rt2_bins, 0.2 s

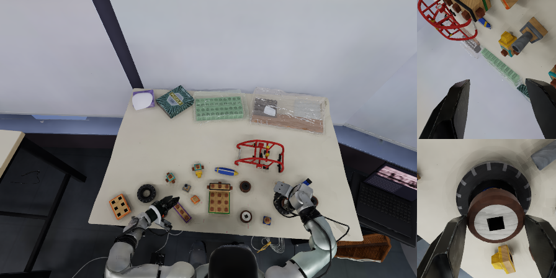R 291 -275 60, 1 1 -100, 83 -56 0, 51. L 279 216 109, 68 -63 -37, 22 66 -72, 50. Camera 71 60 1021, 48 2 -88, 4 -100 0

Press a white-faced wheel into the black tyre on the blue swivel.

0 129 128 124 128 128 128 137 128 128 128 128 128 128 95
